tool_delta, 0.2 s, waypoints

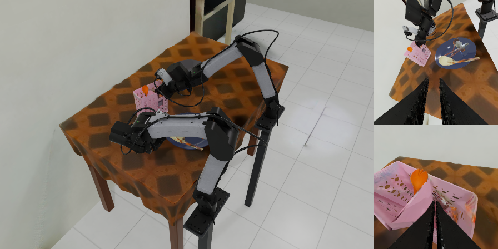R -146 859 1154, -78 52 35, 40 -1 91, 5. L -115 764 793, 19 47 86, 78 46 -42, 23. Camera 983, 0 68 73, 100 0 0

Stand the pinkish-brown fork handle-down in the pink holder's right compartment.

R504496499501501500495 L500500500500500500501
